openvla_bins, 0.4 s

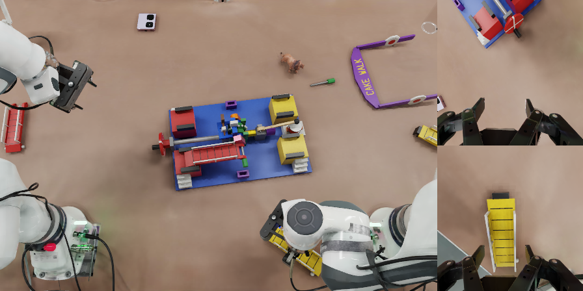R 243 305 910, 19 46 87, 58 -76 28, 73. L -400 -148 908, 17 20 97, -46 88 -10, 72. Camera 1027, -1 -35 -94

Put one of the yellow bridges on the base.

130 133 137 128 128 128 219 87 128 135 122 113 73 215
